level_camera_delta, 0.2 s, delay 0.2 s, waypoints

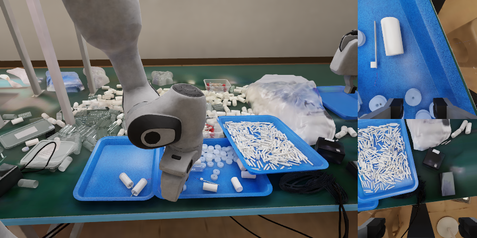R 445 196 457, 0 100 -3, 100 0 -8, 78. L 10 463 420, -4 100 1, -35 -1 -94, 32. Camera 498, 0 52 86, 100 0 0

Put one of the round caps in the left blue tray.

L505516504501498501500
